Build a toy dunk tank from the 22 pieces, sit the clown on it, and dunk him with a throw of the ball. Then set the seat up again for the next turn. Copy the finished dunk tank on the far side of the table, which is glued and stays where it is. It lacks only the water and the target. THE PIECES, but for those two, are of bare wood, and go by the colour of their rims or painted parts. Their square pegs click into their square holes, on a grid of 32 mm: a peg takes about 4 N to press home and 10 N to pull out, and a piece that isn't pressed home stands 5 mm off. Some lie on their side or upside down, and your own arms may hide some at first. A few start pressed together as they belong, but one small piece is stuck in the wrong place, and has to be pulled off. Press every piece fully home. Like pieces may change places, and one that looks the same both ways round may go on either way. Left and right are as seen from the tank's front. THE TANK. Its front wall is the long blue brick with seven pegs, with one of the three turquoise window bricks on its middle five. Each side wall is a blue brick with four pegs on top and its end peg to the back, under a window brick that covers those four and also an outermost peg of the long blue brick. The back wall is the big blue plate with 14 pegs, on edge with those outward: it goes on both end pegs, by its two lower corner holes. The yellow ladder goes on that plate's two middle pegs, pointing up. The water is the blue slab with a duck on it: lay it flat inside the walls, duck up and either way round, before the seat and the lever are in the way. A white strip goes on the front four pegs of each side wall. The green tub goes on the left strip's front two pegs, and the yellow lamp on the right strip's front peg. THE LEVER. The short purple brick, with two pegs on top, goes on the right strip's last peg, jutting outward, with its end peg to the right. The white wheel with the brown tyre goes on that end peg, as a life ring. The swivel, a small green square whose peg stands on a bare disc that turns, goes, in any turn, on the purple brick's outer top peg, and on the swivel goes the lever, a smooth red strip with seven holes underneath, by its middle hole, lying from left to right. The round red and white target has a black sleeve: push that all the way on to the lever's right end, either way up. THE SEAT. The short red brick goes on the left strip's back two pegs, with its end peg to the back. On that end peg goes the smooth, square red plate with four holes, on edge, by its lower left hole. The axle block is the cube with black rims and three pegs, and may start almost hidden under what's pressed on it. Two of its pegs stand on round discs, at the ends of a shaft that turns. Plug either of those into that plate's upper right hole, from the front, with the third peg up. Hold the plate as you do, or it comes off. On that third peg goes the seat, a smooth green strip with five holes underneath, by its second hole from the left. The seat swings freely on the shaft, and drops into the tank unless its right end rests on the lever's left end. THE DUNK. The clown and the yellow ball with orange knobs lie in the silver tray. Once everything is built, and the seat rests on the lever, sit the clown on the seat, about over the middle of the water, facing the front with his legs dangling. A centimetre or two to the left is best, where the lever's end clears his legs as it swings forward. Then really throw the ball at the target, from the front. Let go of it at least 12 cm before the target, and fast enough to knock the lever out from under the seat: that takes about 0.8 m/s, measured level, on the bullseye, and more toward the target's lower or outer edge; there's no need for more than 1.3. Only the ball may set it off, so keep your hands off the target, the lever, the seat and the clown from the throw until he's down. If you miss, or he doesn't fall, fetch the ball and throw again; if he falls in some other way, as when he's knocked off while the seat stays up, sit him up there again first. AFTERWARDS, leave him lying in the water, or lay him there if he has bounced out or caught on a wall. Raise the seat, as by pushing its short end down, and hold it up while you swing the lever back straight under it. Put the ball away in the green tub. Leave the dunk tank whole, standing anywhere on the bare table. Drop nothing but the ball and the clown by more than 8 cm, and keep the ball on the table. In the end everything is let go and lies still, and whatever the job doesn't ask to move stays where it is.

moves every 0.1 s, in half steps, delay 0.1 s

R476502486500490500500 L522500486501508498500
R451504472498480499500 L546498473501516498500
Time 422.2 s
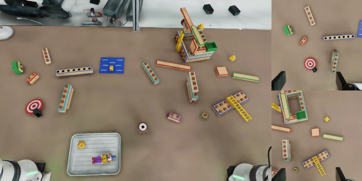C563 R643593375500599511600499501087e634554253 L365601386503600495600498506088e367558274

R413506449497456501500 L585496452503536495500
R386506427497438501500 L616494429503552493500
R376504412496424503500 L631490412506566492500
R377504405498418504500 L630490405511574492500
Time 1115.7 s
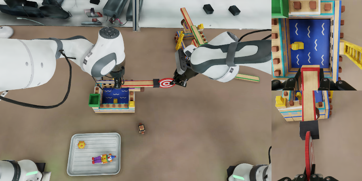C563 R549691356453588499502503600006e624561277 L482694354502600500499500600032e410570277

R419486488494496508494 L602470509510500478490
R419486488494496508494 L602470509510500478490
R419486488494496508494 L602470509510500478490
R434490490495496506494 L590474508509500482490
R446492492496496505494 L574476507508500484490
R446492492496496505494 L574476507508500484490
R456494494496498503494 L564478506506500487490
R465496494497498501494 L555480506505500489490
R471496495 L547482505504500491490
R471498495 L547482505504500491490
R477498498498498499494 L540482504504500491490
R481500498 L534484503503500493490
R487500498499500497494 L530484503503500495490
R492502498 L523486502
R496502500500500496494 L519486502502500496490
R496502500 L519486502
R496502500 L519486502
R496502500 L519486502
R496502500 L519486502
R496502500 L519486502
R496504500 L519486502
R496504500 L519486502
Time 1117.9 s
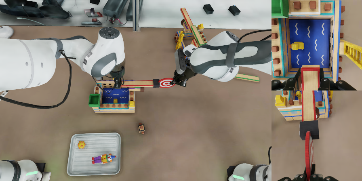C563 R549691356454589499502502600006e624561276 L482694354502600500499500600032e410570277

R496504500 L519486502
R496504500 L519486502
R496504500 L517488502
R496504500 L517488502
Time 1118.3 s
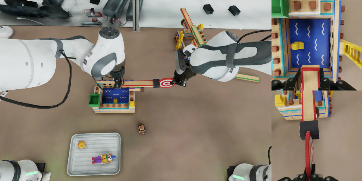C563 R549691356455589499502502600005e624561276 L482694354502600500499500600032e410570277

R496504500 L517488502
R496504500 L517488502
R498504499 L511490501
R502504501 L505492503501500498490
R506502501500500500494 L499494502500500500490
R508502502 L493496501
R508502502 L493496501
R513502502501500498494 L487500500499500502490
R516502503 L482502500498500504490
R516502503 L482502500
R516502503 L482502500
R516502503 L482502500
R516502503 L482502500
R516502503 L482502500
R516502503 L482502500
R516502503 L482502500
R516502503 L482502500
R514502502 L482502500
R514502502 L482502500
R514502502 L482502500
R514502502 L482502500
R514502502 L482504500
R514502502 L482504500
R514502502 L482504500
R514502502 L482504500
R514502502 L482504500
R513502502 L483504498
R513502502 L483504498
R511500501 L483504498
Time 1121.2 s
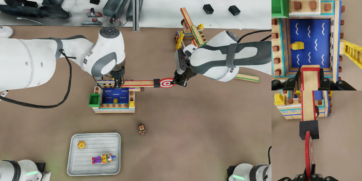C563 R550691357455590499502502600006e624561276 L482694354501600499499501600032e410570277

R511500501 L483504498
R511500501 L483504498
R509500500 L483504498
R509500500 L483504498
R509500500 L483504498
R507500499 L483504498
R505500498 L483504498
R505498498 L483504498
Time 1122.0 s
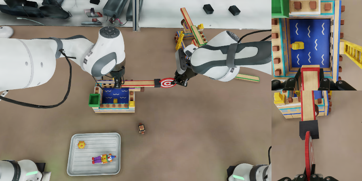C563 R551691357456590499503502600006e624561276 L482694354501600499499501600032e410570277

R504498500 L483504498
R503498499 L483504498
L483504498
L483504498
L483504498
L483504498
L483504498
L483504498
L483504498
L483504498
R496498498 L483504498
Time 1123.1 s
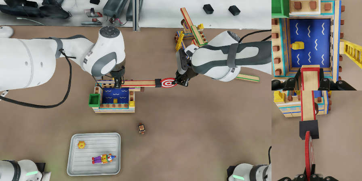C563 R552692357456590499503502600006e625561276 L482694354501600499499501600032e410570277

R495498497 L483506498
R493498497 L485506499
R493498497 L487506498
R488498497 L492506498
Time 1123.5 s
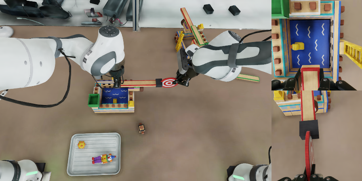C563 R553691357456590500503502600006e625560276 L480694354501600498499502600032e409570277

R485498495 L495506497
R485500495 L497506496
R485500495 L499506497
R485500495 L499506497
R482500496 L499504497
R479500497 L499502497
R475498497 L501502498
R472498498 L500500500
R470498499 L502500501
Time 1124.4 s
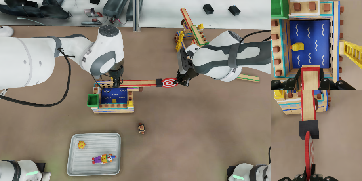C563 R553691357456590500502501600006e625560275 L479693354500600498499502600032e409570277

R469498500 L504498502501500498490
R466498501 L505498503
R463498502499500502494 L505498503
R462498504 L508498502
